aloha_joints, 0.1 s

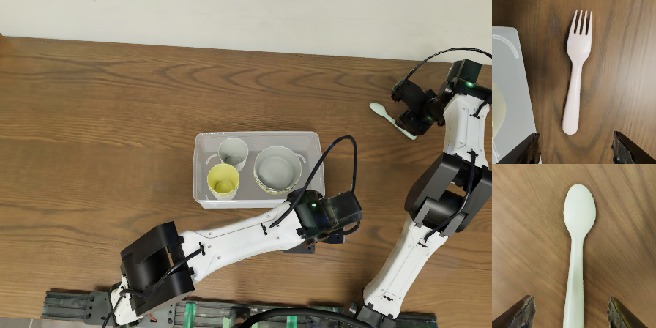R joints -21 139 125 -58 -16 -72, 525 -407 72, 35 15 -92, 76 -62 19, 48. L joints -66 114 95 -64 -8 23, 192 -106 109, 17 -4 -98, -98 -5 -17, 48. Camera 23 6 907, 37 1 -93, 6 -100 2
[-1.150, 1.982, 1.651, -1.114, -0.135, 0.410, 0.52, -0.365, 2.434, 2.184, -1.018, -0.273, -1.262, 0.52]

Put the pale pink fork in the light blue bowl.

[-1.157, 2.034, 1.583, -1.028, -0.169, 0.506, 0.52, -0.365, 2.434, 2.184, -1.018, -0.273, -1.262, 0.52]
